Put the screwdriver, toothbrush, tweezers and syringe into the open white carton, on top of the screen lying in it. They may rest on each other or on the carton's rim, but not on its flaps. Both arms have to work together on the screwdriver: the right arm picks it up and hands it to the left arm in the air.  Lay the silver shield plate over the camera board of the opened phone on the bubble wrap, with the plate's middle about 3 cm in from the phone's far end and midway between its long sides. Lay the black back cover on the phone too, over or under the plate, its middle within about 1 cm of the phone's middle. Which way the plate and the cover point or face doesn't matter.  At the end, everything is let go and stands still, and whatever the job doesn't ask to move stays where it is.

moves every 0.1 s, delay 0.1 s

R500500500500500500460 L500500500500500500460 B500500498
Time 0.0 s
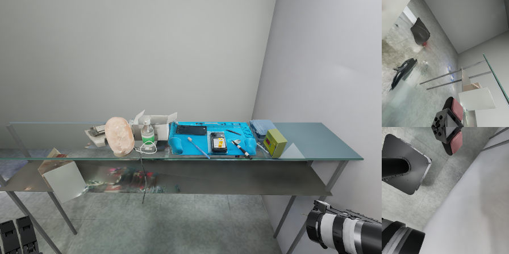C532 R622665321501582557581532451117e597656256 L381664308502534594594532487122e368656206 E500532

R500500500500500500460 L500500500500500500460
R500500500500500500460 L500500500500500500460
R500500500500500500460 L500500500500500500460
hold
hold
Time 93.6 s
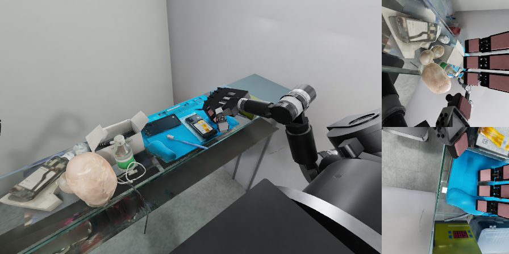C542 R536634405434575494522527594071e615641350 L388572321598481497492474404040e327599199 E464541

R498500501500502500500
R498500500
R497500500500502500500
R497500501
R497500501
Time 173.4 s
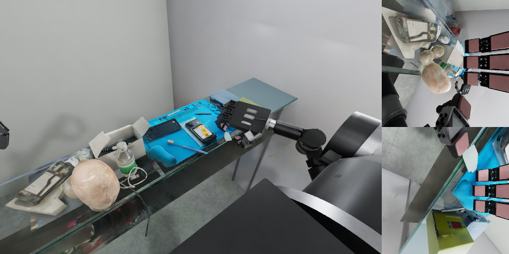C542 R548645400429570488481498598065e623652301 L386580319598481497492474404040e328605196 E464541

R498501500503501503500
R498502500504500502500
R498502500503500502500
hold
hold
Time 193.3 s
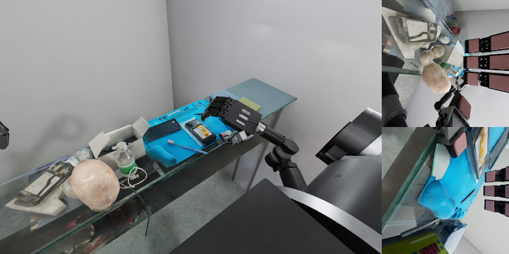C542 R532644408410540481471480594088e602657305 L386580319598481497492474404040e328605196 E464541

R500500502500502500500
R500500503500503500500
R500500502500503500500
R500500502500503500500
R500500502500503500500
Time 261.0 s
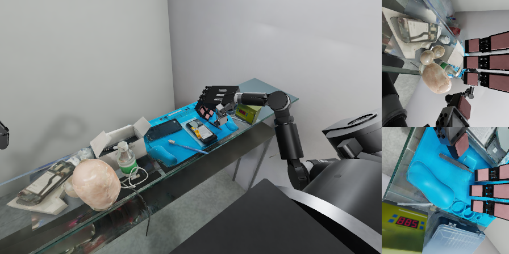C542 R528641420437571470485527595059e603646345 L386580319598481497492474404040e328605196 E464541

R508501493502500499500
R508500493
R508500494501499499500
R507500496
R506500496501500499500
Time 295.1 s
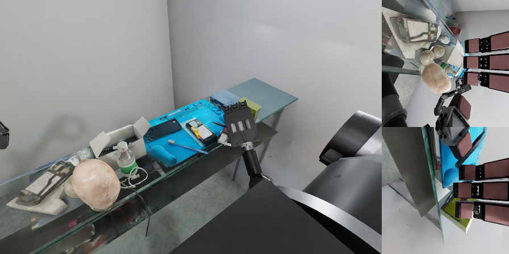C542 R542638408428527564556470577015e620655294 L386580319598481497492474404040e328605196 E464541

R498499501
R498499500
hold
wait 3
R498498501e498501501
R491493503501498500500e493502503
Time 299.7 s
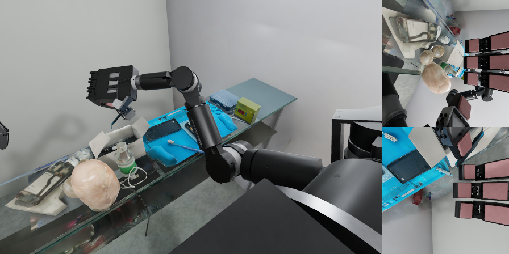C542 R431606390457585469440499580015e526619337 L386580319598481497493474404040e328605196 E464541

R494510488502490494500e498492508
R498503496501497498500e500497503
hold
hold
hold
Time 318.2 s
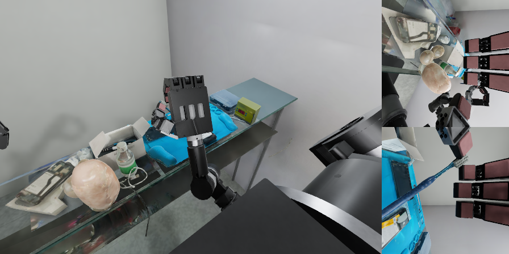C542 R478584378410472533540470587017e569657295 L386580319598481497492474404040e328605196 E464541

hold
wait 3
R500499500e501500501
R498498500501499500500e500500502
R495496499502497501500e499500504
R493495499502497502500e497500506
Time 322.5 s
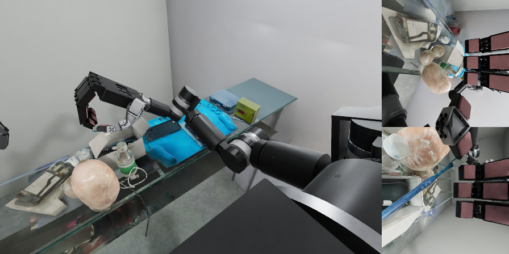C542 R426591350481489402403487520017e540624351 L386580319598481497493474404040e328605196 E464541

R502501502499497495500e499495504
R501501502499498497500e499496503
Re500498501
Re500500500
hold
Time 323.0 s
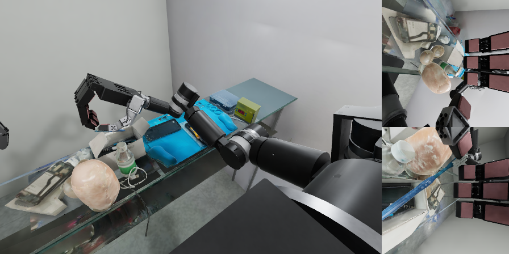C542 R426592351484488402402494516017e539622352 L386580319598481497493474404040e328605196 E464541

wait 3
R502504503499501499500
R503508506497502498500
R503510507497502498500
R503508505498502499500
R502507504
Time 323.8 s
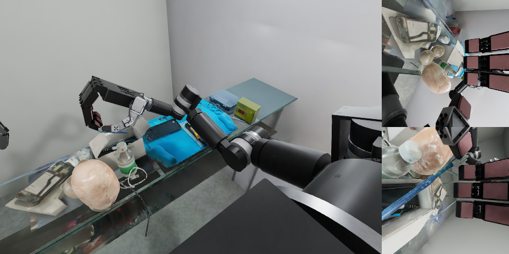C542 R427595353482485403402496519017e541624352 L386580319598481497492474404040e328605196 E464541

R501507504
R501507504
R501506504
R501505504
R501505503
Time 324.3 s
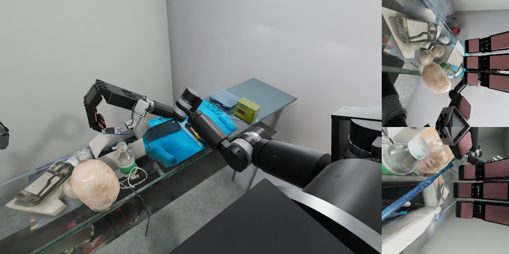C542 R428598355481485403402497520017e541625352 L386580319598481497492474404040e328605196 E464541

R501504503e496498497
R501504503e495497497
R500503502
R500503502
R500502501
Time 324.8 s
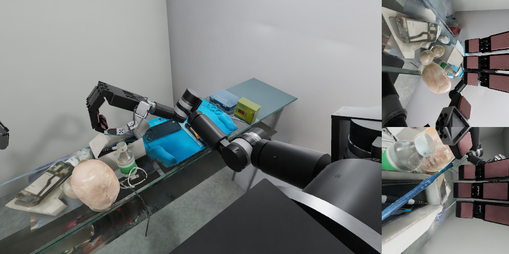C542 R428601357481485403402497520017e541624351 L386580319598481497492474404040e328605196 E464541

R500502501
R501502502
R501502502
R500502501
R500502501
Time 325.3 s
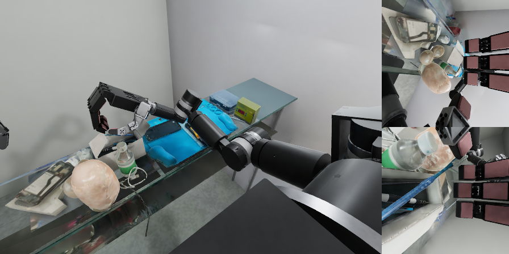C542 R429602357481485403402497520017e540624352 L386580319598481497492474404040e328605196 E464541

R500502501
R500502501
R501502502
R501502502
hold
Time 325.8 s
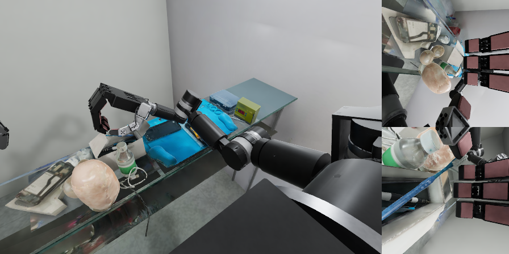C542 R429603358481485403402497520017e540623352 L386580319598481497492474404040e328605196 E464541

R500501501
R500502501
hold
Re496498497
Re496498497
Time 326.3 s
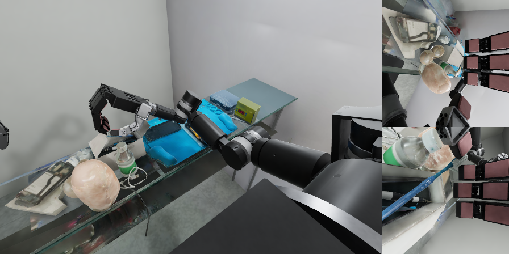C542 R429604359481485403402497520017e540623352 L386580319598481497492474404040e328605196 E464541

hold
hold
R500500501500500500518
R500500501500500500518
R500500500500500500505
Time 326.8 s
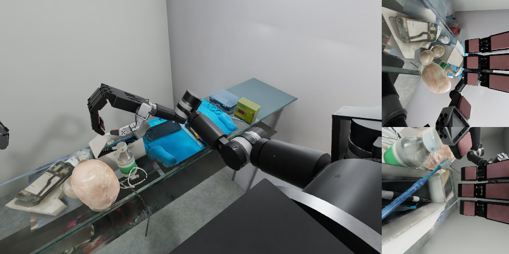C542 R429604359481485403402497520033e540623352 L386580319598481497492474404040e328605196 E464541

hold
hold
hold
hold
hold
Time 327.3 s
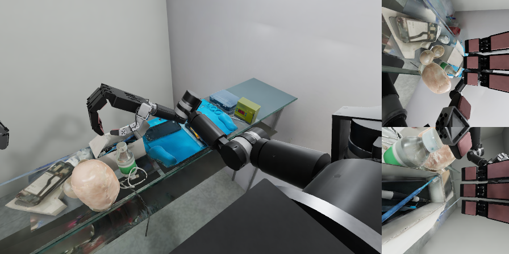C542 R429604359481485403402496520034e539623352 L386580319598481497492474404040e328605196 E464541

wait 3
R500494500500500500540
R500488500500500500540
R500486500500500500539
R500486500500500500525
R500486500500500500508
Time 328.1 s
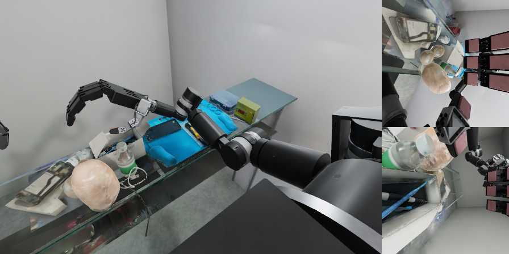C542 R429599359481484403402497520096e539623352 L386580319598481497492474404040e328605196 E464541

R500486500
R500488500
R500494500
hold
hold
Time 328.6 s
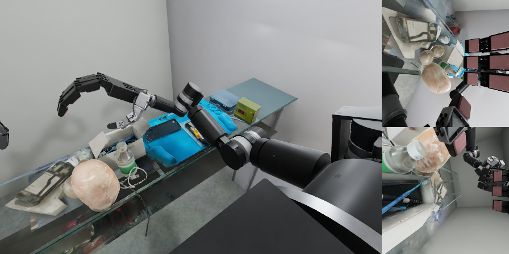C542 R429594359481484403402497520100e540623352 L386580319598481497492474404040e328605196 E464541

hold
R500500504501502501500e503502500
R503500517501508504500e511511499
R508502531501516506500e522523496
R515504541502522508500e533532493
R524506544502525508500e541535491
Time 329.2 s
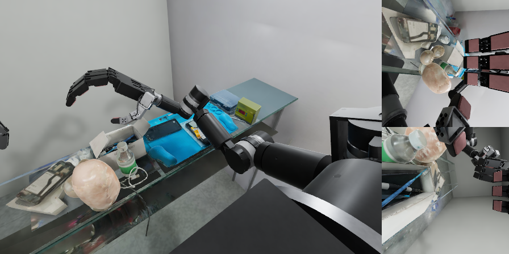C542 R431593369465484408408489537100e546629351 L386580319598481497492474404040e328605196 E464541

R532508541502526507500e548537487
R537511533502525505500e552535484
R539513523500522502500e552530482
R537515513500518500500e550525481
R532516505500514499500e544518483
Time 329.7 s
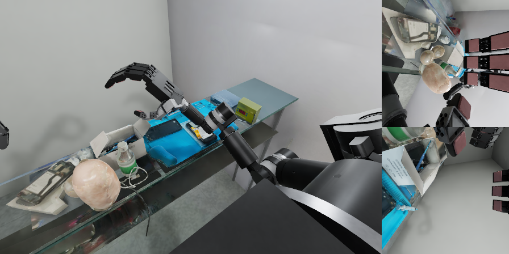C542 R449597387429482432435479573100e571646343 L386580319598481497492474404040e328605196 E464541

R525513500499510499500e534513486
R514509498499505499500e520507491
R505504499e508502496
hold
hold
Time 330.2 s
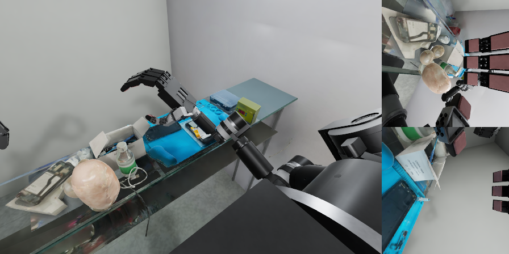C542 R457602387420483442445480581100e584651338 L386580319598481497492474404040e328605196 E464541

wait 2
R502499503500502499500e503500501
R507497511501505499500e509499505
R514494521501508498500e517496510
R520493529501512497500e524494514
R524496532502514495500e530492516
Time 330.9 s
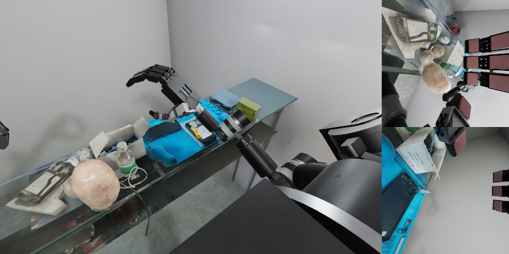C542 R462600394414485451453481586100e589650341 L386580319598481497492474404040e328605196 E464541

R528502532501515491500e536489518
R532509531500516488500e540486518
R534518526499514485500e543483517
R536528519499513481500e544481516
R538536513499511478500e542480512
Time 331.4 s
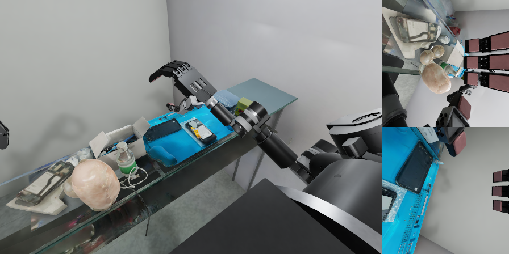C542 R478606410403507477477488597100e609643349 L386580319598481497492474404040e328605196 E464541

R540543506498509477500e542478511
R541546501499507476500e538479508
R540543497500505476500e533480505
R535538493498503480500e526483503
R528529494499502485500e520487501
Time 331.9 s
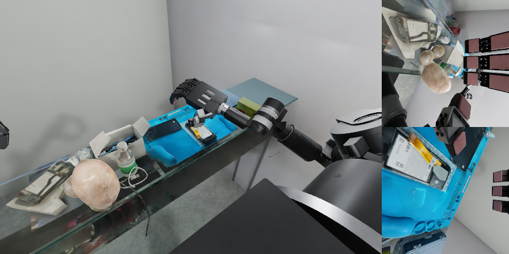C542 R500629412413548490488498599100e628633354 L386580319598481497492474404040e328605196 E464541

R517516496500501491500e512492500
R506505498e504497500
hold
hold
hold
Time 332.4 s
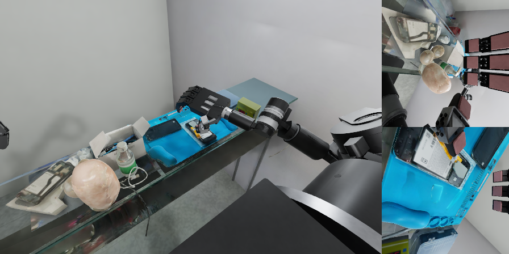C542 R506635410419557491489500599100e633630354 L386580319598481497492474404040e328605196 E464541

hold
R500504500
R499509500
R499507499
R500506499
R499507499
R499507499
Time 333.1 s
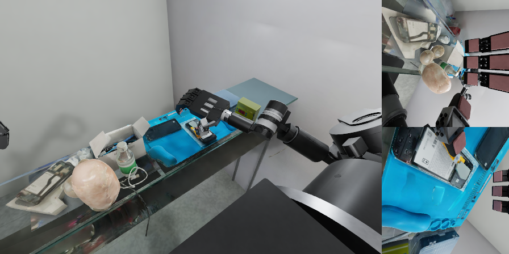C542 R505638410419557491489500599100e633631353 L386580319598481497492474404040e328605196 E464541

R500506499
R500506500
R500507500
R500505500
R500502500
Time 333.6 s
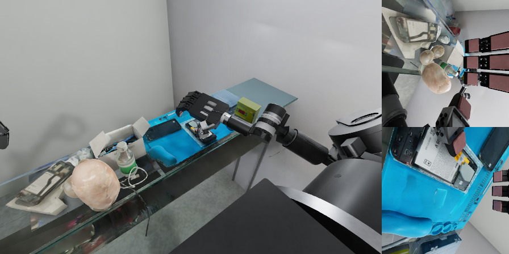C542 R505641410419557491489500599100e633632351 L386580319598481497492474404040e328605196 E464541

hold
R501501498
R502501497
R503500497
R503500497
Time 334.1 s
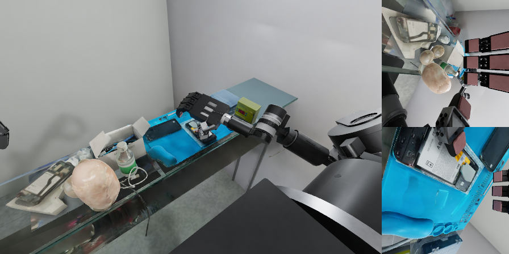C542 R506642409419557491489500599100e634633350 L386580319598481497492474404040e328605196 E464541

R502500497
R502500497
R502500499
R501500499
R501500498e500504495
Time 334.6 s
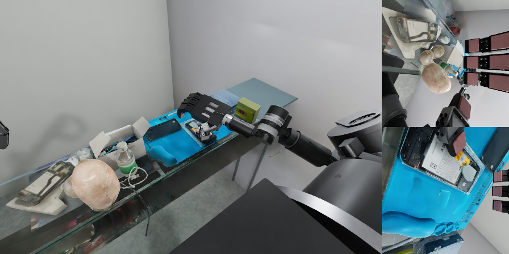C542 R507642408419557491489500599100e635633349 L386580319598481497492474404040e328605196 E464541

R502500498e500504494
R502501498
R501501498
R501500498
R502500498
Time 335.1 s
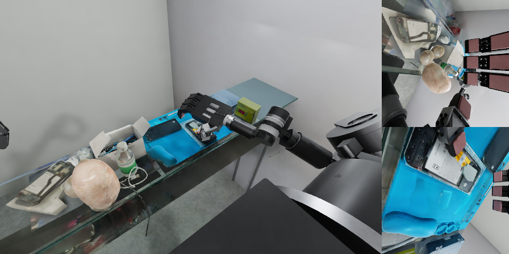C542 R508642407419557491489500599100e635634347 L386580319598481497492474404040e328605196 E464541

R502500499
R502500499
R502500498
R501500498
hold
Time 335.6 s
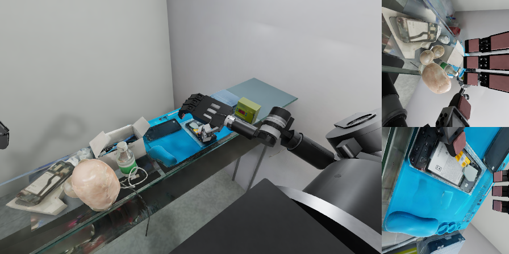C542 R508642406419557491489500599100e636634346 L386580319598481497492474404040e328605196 E464541

hold
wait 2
R504500499
R507500498
R510500502
R511500506
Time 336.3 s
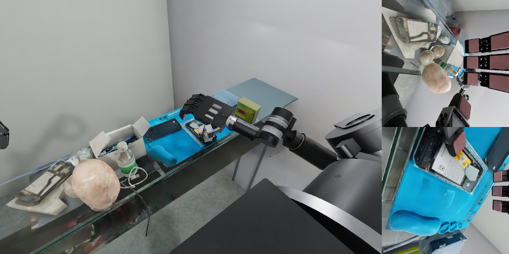C542 R510642406419557491489500599100e638633346 L386580319598481497492474404040e328605196 E464541

R509501506
R508501507
R509500510
R508500509
R504500505
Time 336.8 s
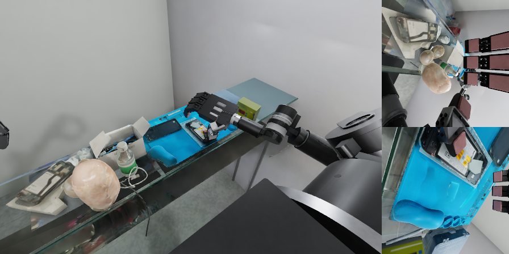C542 R515642409419557491489500599100e642629346 L386580319598481497492474404040e328605196 E464541

hold
R500494501
R500489501
R497492504
R494496506
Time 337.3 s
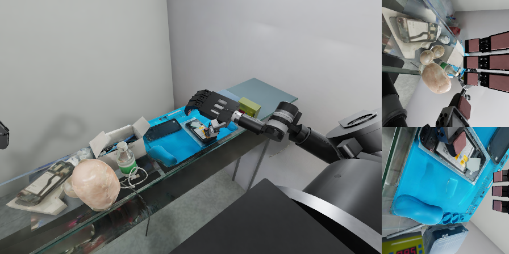C542 R515639411419557491489500599100e643627348 L386580319598481497492474404040e328605196 E464541

R494498506
R495499506
R496499505
R496499504
R496499504
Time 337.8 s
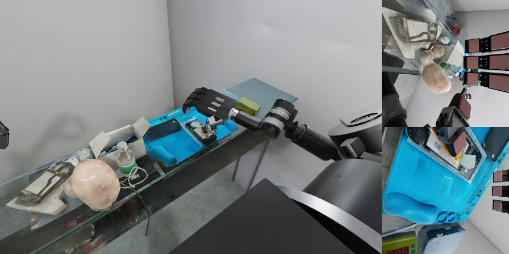C542 R513638413419557491489500599100e640627351 L386580319598481497492474404040e328605196 E464541

R496499504
R497499504
R497499504
R498499503
R498499502
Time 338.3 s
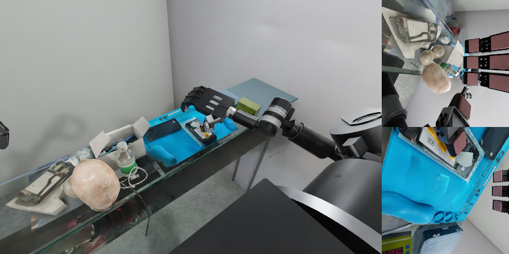C542 R511638415419558491489500599100e638627353 L386580319598481497492474404040e328605196 E464541

R498499502
R498500502
R498500502
R498499502
R498499502
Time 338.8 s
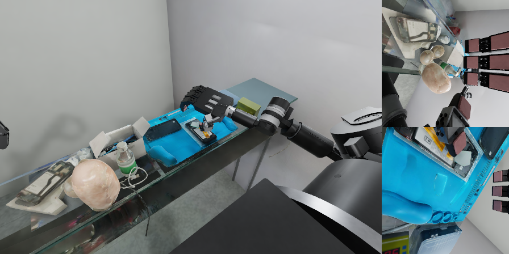C542 R510638416419557491489500599100e637627354 L386580319598481497492474404040e328605196 E464541

R498500502
R498500501
R498499501
R499499502
R499500502
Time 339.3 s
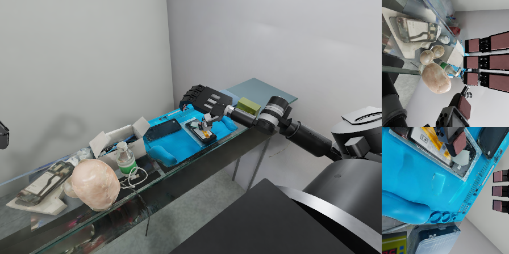C542 R509638417419557491489500599100e636627355 L386580319598481497492474404040e328605196 E464541

R498500502
R498499502
R499499502
hold
hold
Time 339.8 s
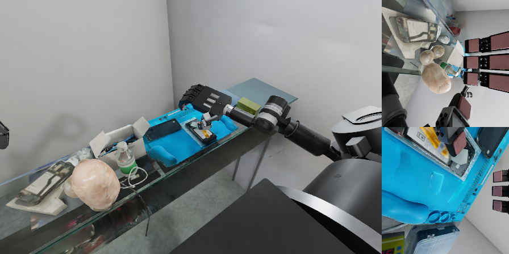C542 R508637418419557491489500599100e635627355 L386580319598481497492474404040e328605196 E464541

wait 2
R496500504502501501500
R493500507504502502500
R494500505503501502500
R494500505503501501500
R494500507504501501500
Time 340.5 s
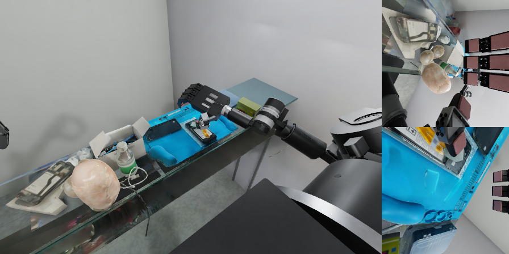C542 R506637421417556496491495599100e632631354 L386580319598481497492474404040e328605196 E464541

R494500505503501502500
R495501504502501501500
R496503503
R498504503
R499503501
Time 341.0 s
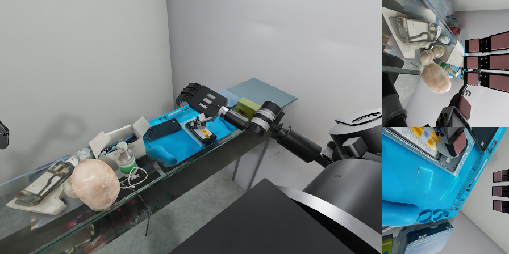C542 R504638424416555499493490599100e629634352 L386580319598481497492474404040e328605196 E464541

R499504500
R500505500
R500505500
R500503500
hold
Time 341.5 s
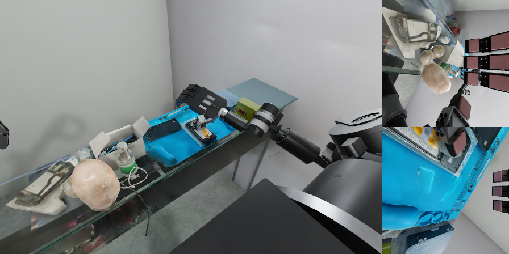C542 R504640424416555499493490599100e629635352 L386580319598481497492474404040e328605196 E464541

hold
R499500501
R497500502
R497500502
R498500502
R498500502
R498500501
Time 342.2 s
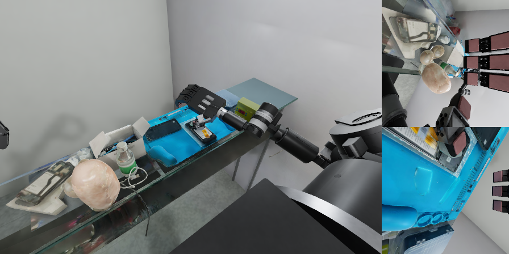C542 R503640425416555499493490599100e628635352 L386580319598481497492474404040e328605196 E464541

R498500501
R498500502
R498500502
R497500501
R497500501
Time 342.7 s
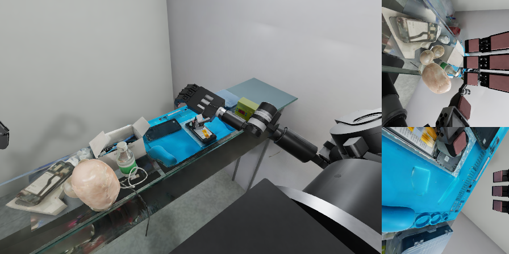C542 R502640425416555499493490599100e627635353 L386580319598481497492474404040e328605196 E464541

R498500502
R498500502
R498499502
hold
hold
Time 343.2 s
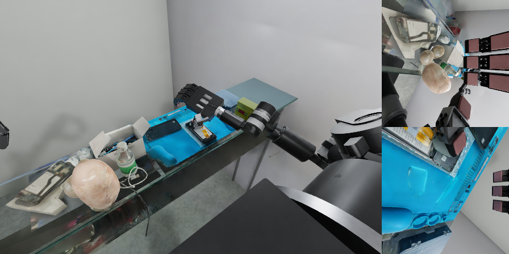C542 R501640426416555499493490599100e626635354 L386580319598481497492474404040e328605196 E464541

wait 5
R501501499
R501503499
R501503499
hold
hold
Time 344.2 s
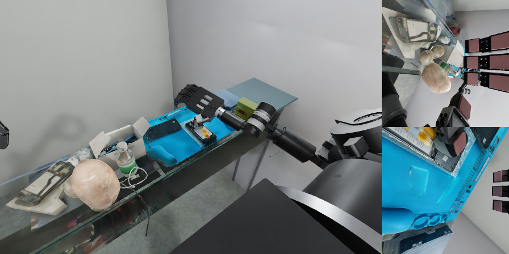C542 R501641426416555499493490599100e626635353 L386580319598481497492474404040e328605196 E464541

R499500501
R498500501
R498500501
R498500501
R498500502
hold
